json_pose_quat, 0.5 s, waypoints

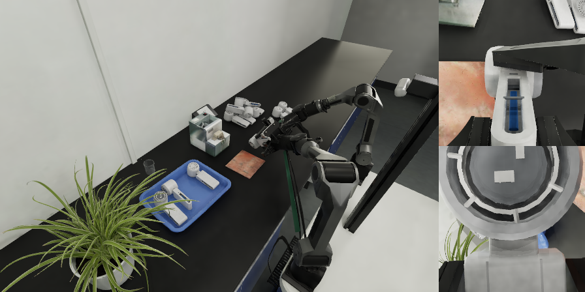R 389 -57 142, 44 72 -53, -64 -16 -75, 44. L 347 -37 175, 74 -38 -56, -20 -91 36, 20. Camera 0 741 842, 48 -60 -64, -78 -62 0
{"right": {"position": [0.389, -0.057, 0.142], "rotation": [0.483, -0.761, 0.433, -0.015], "gripper": 0.044}, "left": {"position": [0.347, -0.037, 0.175], "rotation": [0.210, 0.883, -0.015, 0.421], "gripper": 0.020}}

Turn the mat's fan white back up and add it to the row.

{"right": {"position": [0.388, -0.056, 0.142], "gripper": 0.084}, "left": {"rotation": [0.215, 0.882, -0.012, 0.419], "gripper": 0.000}}
